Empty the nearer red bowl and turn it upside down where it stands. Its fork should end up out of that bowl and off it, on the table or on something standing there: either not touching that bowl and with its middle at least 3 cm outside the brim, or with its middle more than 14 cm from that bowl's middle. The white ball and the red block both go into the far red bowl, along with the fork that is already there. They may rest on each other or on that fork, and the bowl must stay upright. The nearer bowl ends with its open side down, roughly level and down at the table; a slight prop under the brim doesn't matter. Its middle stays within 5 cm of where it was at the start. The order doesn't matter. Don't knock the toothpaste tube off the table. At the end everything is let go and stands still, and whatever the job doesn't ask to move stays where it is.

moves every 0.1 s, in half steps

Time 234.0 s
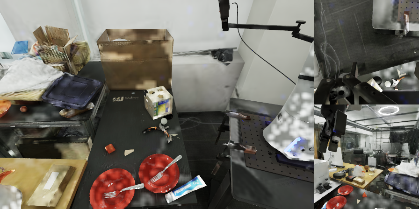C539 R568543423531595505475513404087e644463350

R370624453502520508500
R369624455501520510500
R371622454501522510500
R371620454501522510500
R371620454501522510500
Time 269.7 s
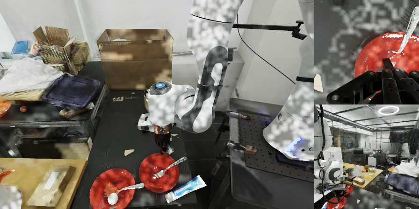C539 R508655357504600503557500418000e562493361

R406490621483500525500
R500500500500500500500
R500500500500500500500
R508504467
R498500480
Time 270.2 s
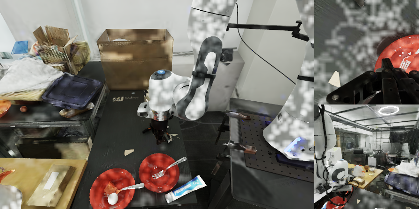C539 R504653365499600499558499419000e565492371

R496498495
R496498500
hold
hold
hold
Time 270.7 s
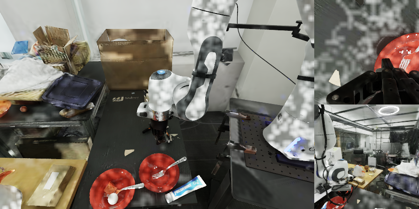C539 R504653365499600499557499418000e565492370

hold
hold
hold
hold
hold
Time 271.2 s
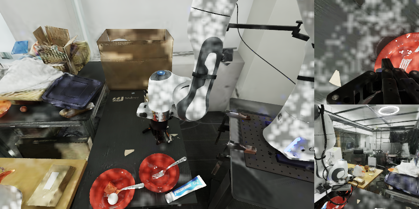C539 R504653365499600500557500418000e564492369

hold
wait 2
R508512475506506490527
R517522447512514479527
R524534416518522469523
R524544391521526464513
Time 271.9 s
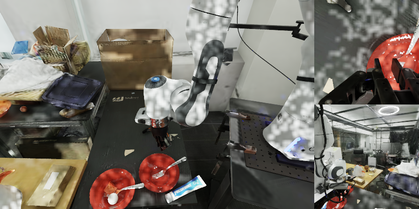C539 R508654358510599505551499414025e563493362

R520548398520524466500
R516552414518522469500
R509548450513518478500
R504544474509514484500
R501536494503510490500
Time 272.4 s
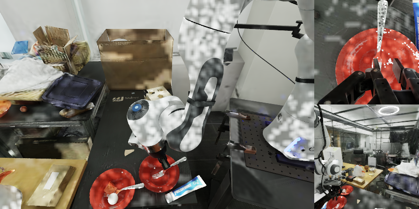C539 R511658343525596513542501409027e558497349

R501528503501506494500
R500522504500504496500
R502520501
R501518498
R502518497
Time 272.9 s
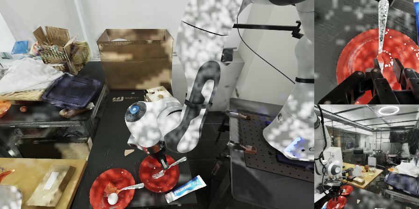C539 R511660344527595514540502408027e557499349

R502518497
R501514498
R499508497
hold
hold
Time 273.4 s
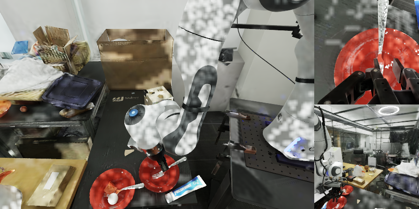C539 R511662344528595513539501408027e556501349

R500496500
R501496498
R503496499
R503496499
R503496499
R503496499
R503496499
R503496499
R510518506
R519538511
R522556513498500499500
R520568517
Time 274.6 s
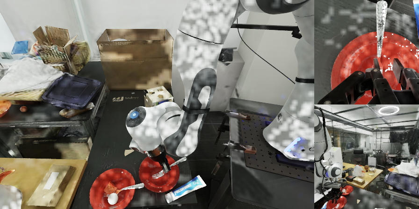C539 R514665344531594513539500408027e555503349

R514566515
R505560515497498505500
R496548511499498506500
R489536510499496506500
R486526508499496506500
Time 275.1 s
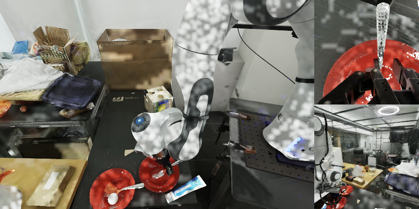C539 R517672345532594512538499408027e553507349

R484520507499496506500
R485518510499496506500
R486518508499496506500
R486518508499496506500
R490516508500496504500
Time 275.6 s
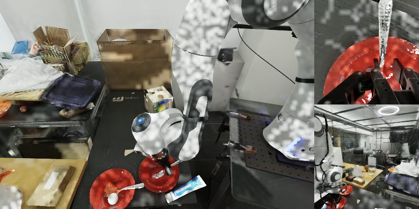C539 R516673345530595512539499408027e552508350

R493512508
R495508504
R496502502
hold
hold
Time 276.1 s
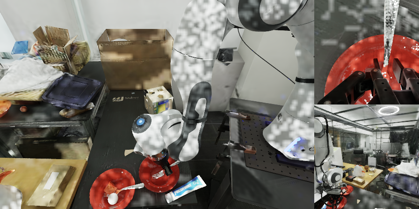C539 R515675346529595512540500408027e552510350

hold
hold
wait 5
R503498499500500500473
R503498499500500500473
R503498499500500500477
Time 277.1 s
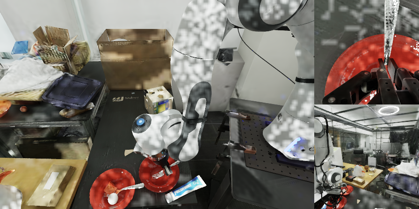C539 R515675346529595512540500408011e552509350

R503498499500500500488
R503498499500500500491
R503498499500500500491
R503498499500500500491
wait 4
R503466499498502508491
R500434500495502513491
R491400511491500523491
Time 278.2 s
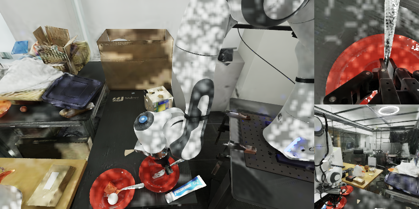C539 R514671345525596511540500408009e553506351

R481376524487498530491
R458392556484490530491
R439418585482484531491
R419454606483480529491
R409482616481478528491
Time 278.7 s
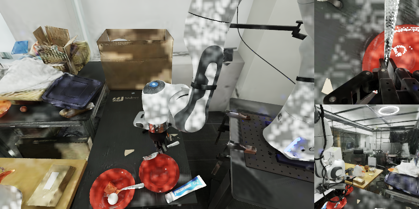C539 R504655358506600503546500411009e561494362

R401506613482478527491
R392520608482478527491
R400560583487482522491
R413598558487484518491
R437628524491490511491
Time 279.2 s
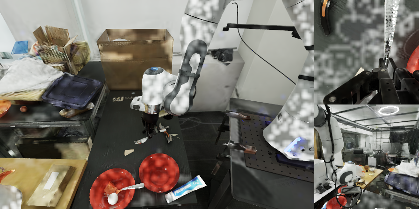C539 R492656378493600496555501416009e562500380

R453642500493494508491
R464624490495496504491
R468600495
R468570502
R471548506
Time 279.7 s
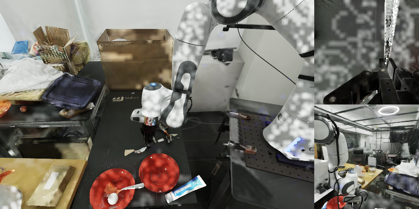C539 R490675377492599492556498417009e556516384

R473530507
R478522506
R481518505
R484518504
R485520505
